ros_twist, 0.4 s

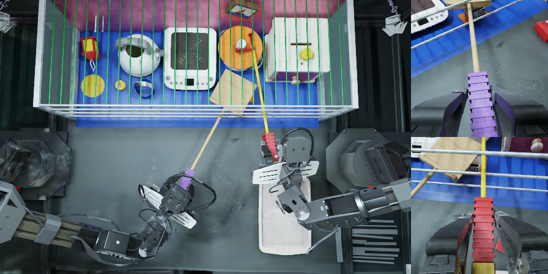R 50 -180 132, 73 16 -67, 14 -99 -8, 23. L -39 29 93, 66 -44 -60, -57 -82 -2, 21. Camera -1 -7 853, 9 -2 -100, 0 -100 2

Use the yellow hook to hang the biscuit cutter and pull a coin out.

right_twist: {linear: {x: -0.018, y: -0.034, z: -0.003}, angular: {x: 0.11, y: -0.14, z: 0.08}}
right_gripper: {position: 0.000}
left_twist: {linear: {x: -0.073, y: 0.044, z: -0.018}, angular: {x: 0.03, y: -0.02, z: 0.00}}
left_gripper: {position: 0.000}
